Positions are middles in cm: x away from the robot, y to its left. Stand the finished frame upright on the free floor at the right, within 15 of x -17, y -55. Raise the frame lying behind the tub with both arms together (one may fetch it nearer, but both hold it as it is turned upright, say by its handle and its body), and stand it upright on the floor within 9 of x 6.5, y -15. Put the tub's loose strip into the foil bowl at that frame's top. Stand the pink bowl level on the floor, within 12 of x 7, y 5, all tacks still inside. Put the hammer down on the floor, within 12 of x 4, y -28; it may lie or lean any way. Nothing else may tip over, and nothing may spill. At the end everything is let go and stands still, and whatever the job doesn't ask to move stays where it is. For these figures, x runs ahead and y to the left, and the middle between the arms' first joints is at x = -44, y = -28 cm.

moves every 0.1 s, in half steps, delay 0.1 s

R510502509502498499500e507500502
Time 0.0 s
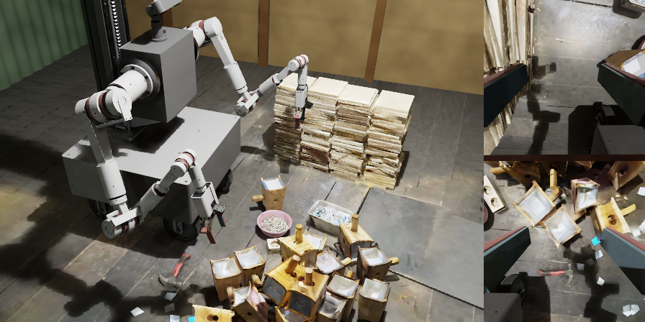C535 R484782541527596491463501407079e409771554 L571779723501600499464499407078e514759752

R537508527504492501500e522498503 L503496497
R570516558509484501500e546494509 L503496497
R599522590511478500500e567490514 L503498497
R611526617512474504500e581486518
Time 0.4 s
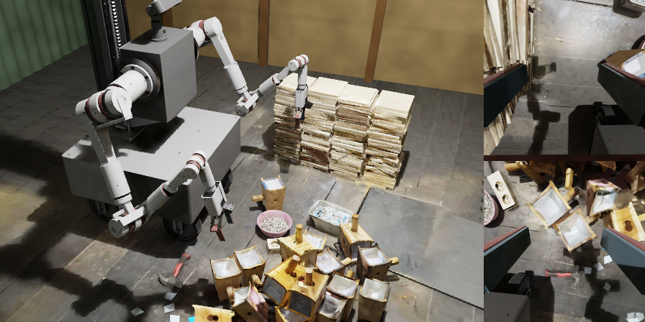C535 R496786554526597500474508404079e417770556 L571779723501600499464499407078e514759752

R616528639511470507500e595478521
R614528650509468507500e601470525
R603530650505468509500e601464525
R591528639499470509500e601456525
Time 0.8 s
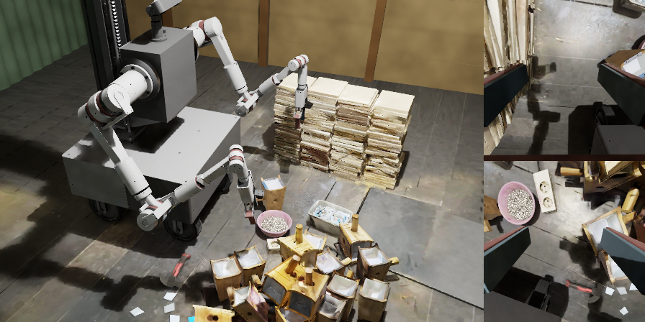C535 R520793586519597514497515401079e436764562 L571779723501600499464499407078e514759752

R574530622493476511500e594452525
R563530603491480510500e585450524
R553528576488484507500e574450522
R539526550488490507500e557458517
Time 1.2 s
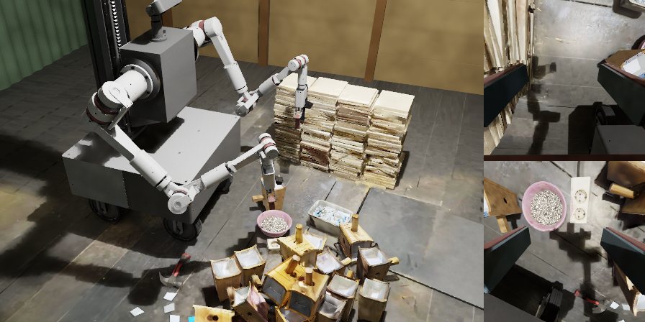C535 R534799610509599511512510401079e454755567 L572779723501600499464499407078e514759752

R529520528489494504500e543466512
R521510511492496501500e525478506
R508502499e508492499
R504500494
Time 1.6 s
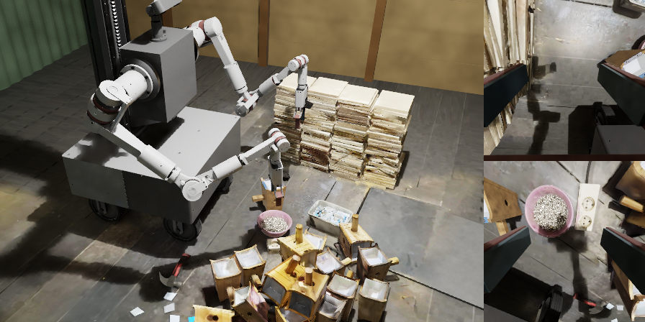C535 R537802615507599507516506401079e461750570 L572779723501600499464499407078e514759752

R504500492
R502500495
R504502492
R504502492
R504500492
R502500493
R502502493
R503502497
R503500497
R503498497
R502500495
R502500495
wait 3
R504506522503500501500e505498513
R510522581503496503500e520488544
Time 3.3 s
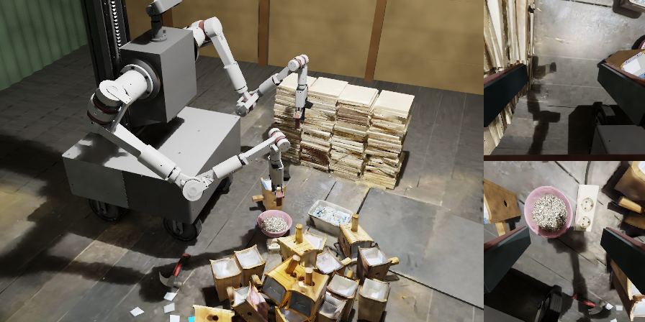C535 R538802615507600507515506401079e462748573 L572779723501600499464499407078e514759752

R513538640503490503500e533476579
R509546671503488503500e537468603
R501544668501490504500e533462607
R497538633499492503500e524464596
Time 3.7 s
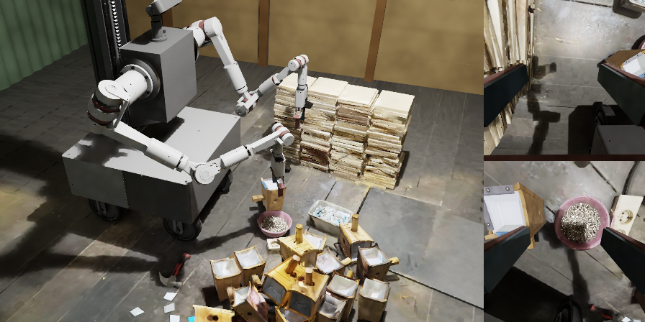C535 R540812649504599510522509403079e468744587 L572779723501600499464499407078e514759752

R496520584e512476564
R498506535e505490526
R500502506
hold
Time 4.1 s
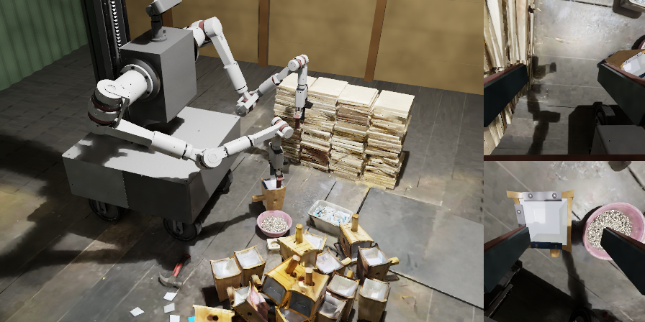C535 R540814660503599510524509403079e470740598 L572779723501600499464499407078e514759752

hold
hold
R502512499500498500460
R504524499500498500460
R502516499498498501466
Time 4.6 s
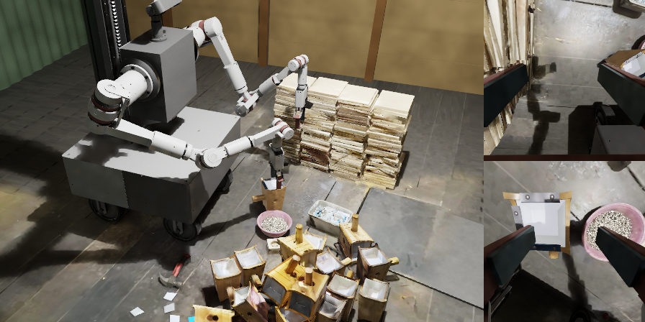C535 R541816659504599510524509403051e470740598 L572779723501600499464499407078e514759752

R500516500498498501485
R503522501
R503526501
R500518500
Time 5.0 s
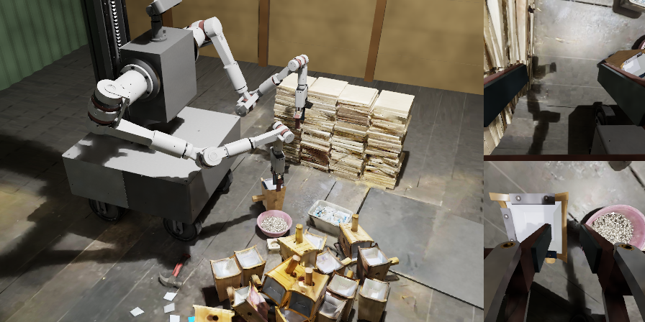C535 R542820659504599510525508403035e470740599 L572779723501600499464499407078e514759752

R498518501
R501524502
R501528502
R499518503
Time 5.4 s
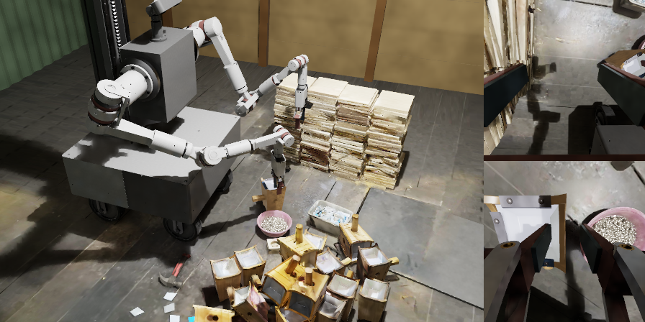C535 R543825659504599509525508403035e470740600 L572779723501600499464499407078e514759752

R498506501
hold
R500500500500500500465
R501500502500500500465
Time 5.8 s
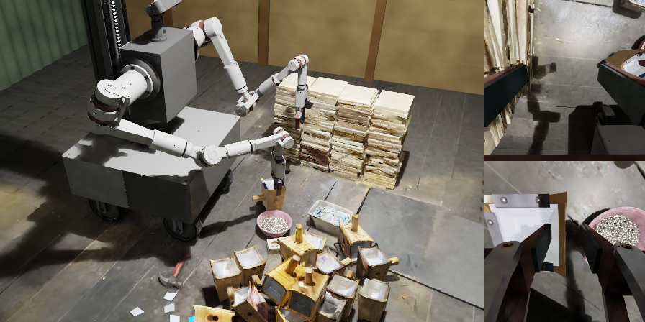C535 R542826659504599509525508403024e469740601 L572779723501600499464499407078e514759752

R500500500500500500476
R500500500500500500493
R500500500500500500493
R500500500500500500493
R500480500
R500458500
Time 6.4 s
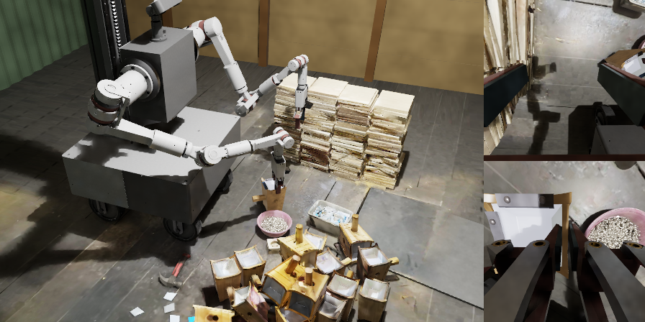C535 R542825659504600508526507404008e470740600 L572779723501600499464499407078e514759752

R495440493
R491428486
R482426468501506497493
R472426451501510497493e485524448
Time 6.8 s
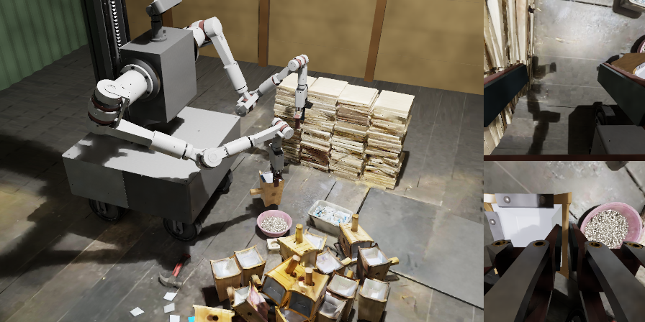C535 R539810657504599509524508403008e470741595 L572779723501600499464499407078e514759752

R466428446500508500493e485522452
R463428445501510502493
R466426446500510500493
R465426445500508500493
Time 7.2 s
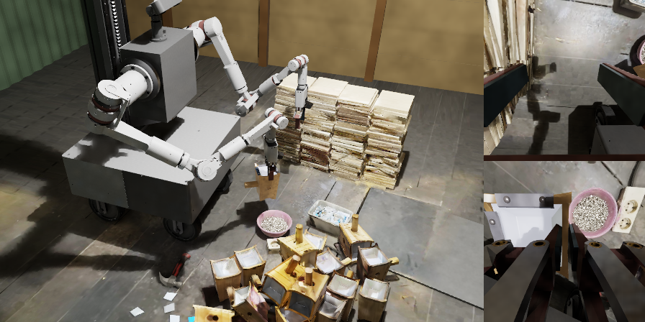C535 R531794645505600508517508402008e468744585 L572779723501600499464499407078e514759752

R482458468
R499492492
hold
hold
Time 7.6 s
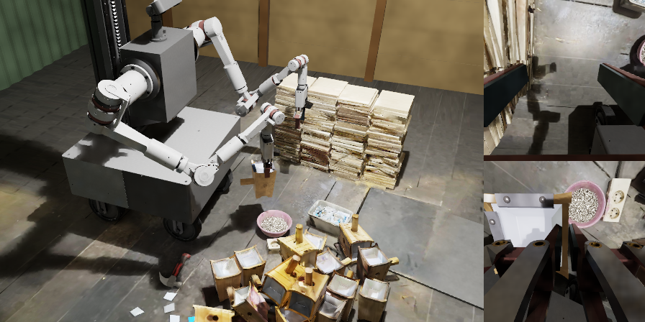C535 R528789640504600508515508401008e467745580 L572779723501600499464499407078e514759752

hold
R501506491499502498493e495504491
R498520460501506497493e483516464
R489540423503510497493e465528426
R479560389501514497493e445536395
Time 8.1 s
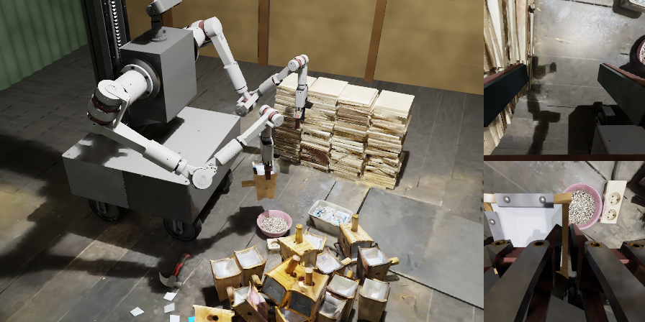C535 R528792633507599510512509401008e463747571 L572779723501600499464499407078e514759752

R460572361499516498493e423538375
R435576351499516498493e396536361
R412578345497516499493e378528357
R390574350498514501493e365514362
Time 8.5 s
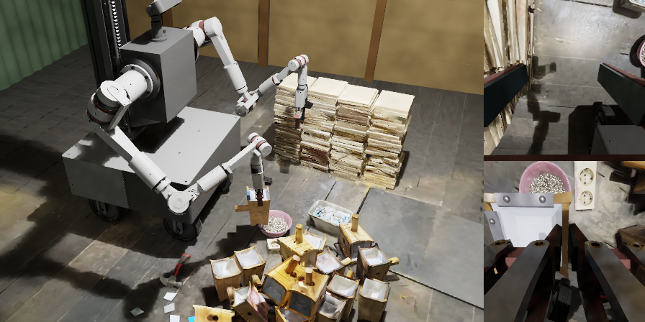C535 R516807604511599509501509400008e444753545 L572779723501600499464499407078e514759752

R376564364498512505493e361500374
R372554382496510506493e368488395
R384540408498506505493e385480416
R404526435498504505493e410478439
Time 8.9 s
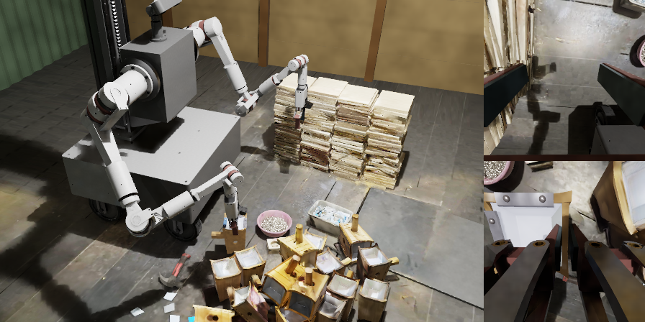C535 R490818580508599508494508400008e419753523 L572779723501600499464499407078e514759752

R441514462498504505493e447486466
R477506485e481494488
R495502498
hold
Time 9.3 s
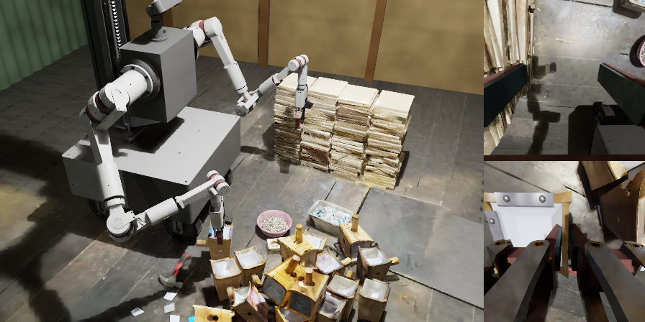C535 R482820576506600507493507401008e410751517 L572779723501600499464499407078e514759752

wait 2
R500506500
R500512500
R500516500
R500518500
